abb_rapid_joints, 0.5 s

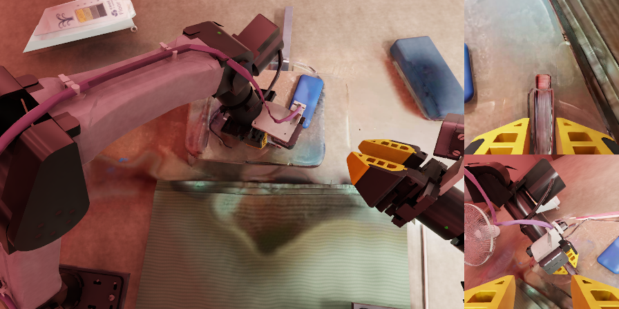R joints 10 52 15 24 -42 26, 259 -152 186, 60 78 -16, 60 -58 -55, 35. L joints -37 132 102 -54 26 75, 328 -25 25, -19 -42 -89, -92 39 1, 14. Camera 143 -7 552, 26 8 -96, 11 -99 -5
T_ROB_R: MoveAbsJ [10.2,52.0,15.3,24.3,-41.5,25.7], vmax, fine, tool0;
T_ROB_R: g_MoveTo 35.4;
T_ROB_L: MoveAbsJ [-36.5,132.1,102.4,-54.1,26.4,74.5], vmax, fine, tool0;
T_ROB_L: g_MoveTo 14.4;

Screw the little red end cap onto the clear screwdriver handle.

T_ROB_R: MoveAbsJ [10.3,50.5,16.2,20.5,-43.9,23.7], vmax, fine, tool0;
T_ROB_R: g_MoveTo 36.0;
T_ROB_L: MoveAbsJ [-37.3,133.4,102.4,-52.5,25.9,72.4], vmax, fine, tool0;
T_ROB_L: g_MoveTo 35.7;
